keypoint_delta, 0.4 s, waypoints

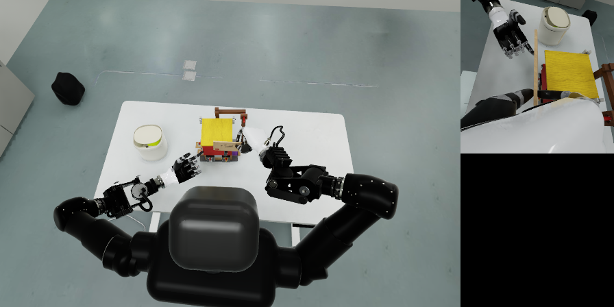R 17 826 477, -69 70 18, 4 -22 98, 2, tips -24 141 197, -32 164 213, -39 127 163, -60 130 156, -82 134 150. L -143 906 479, 51 -72 47, 54 69 48, 76, tips 27 99 188, 26 205 194, 37 127 148, 58 132 141, 79 136 135. Camera 1099, -1 88 47, 100 1 0

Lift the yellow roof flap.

R492492495509506516508506506t500500500i500500500r500500500 L505500499497505509492497507t500501500i500500500
